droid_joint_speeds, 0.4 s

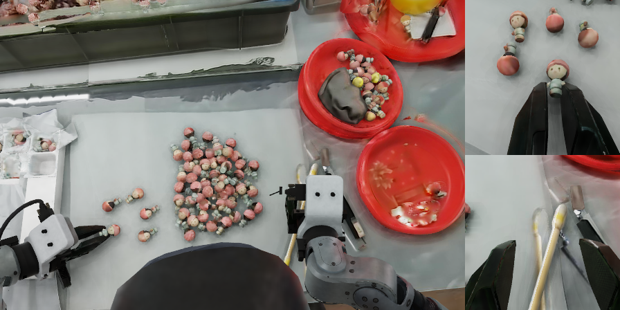R joints 1 -36 26 -51 65 34 -70, 210 -150 39, 75 -15 -65, -20 -98 -1, 49. L joints 2 58 6 1 -23 -2 -71, 203 195 18, 25 -77 -59, -95 -32 1, 10. Camera 98 -4 675, 29 -5 -95, -17 -99 0

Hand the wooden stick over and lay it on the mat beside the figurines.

[-0.03, 0.09, 0.16, 0.06, -0.12, 0.08, -0.13, 0.49, 0.00, 0.00, 0.00, 0.00, 0.00, 0.00, 0.00, 0.67]
